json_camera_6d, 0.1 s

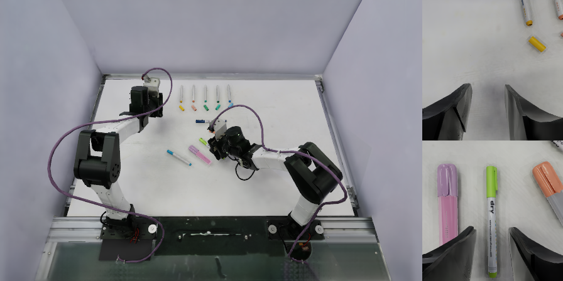R 17 24 1027, -61 -22 76, 69 -62 37, 34. L -239 -147 1064, 12 -44 89, 99 13 -7, 40. Camera 954, 1 -50 -87
{"right": {"position": [0.017, 0.024, 1.027], "rotation": [-0.394, -0.750, -0.532, 0.690, -0.623, 0.367], "gripper": 0.034}, "left": {"position": [-0.239, -0.147, 1.064], "rotation": [0.089, -0.888, -0.451, 0.988, 0.135, -0.071], "gripper": 0.040}}

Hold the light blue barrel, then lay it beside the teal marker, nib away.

{"right": {"position": [0.017, 0.035, 1.045], "rotation": [-0.402, -0.744, -0.533, 0.681, -0.633, 0.369], "gripper": 0.034}, "left": {"position": [-0.239, -0.147, 1.064], "rotation": [0.089, -0.888, -0.451, 0.988, 0.135, -0.071], "gripper": 0.040}}
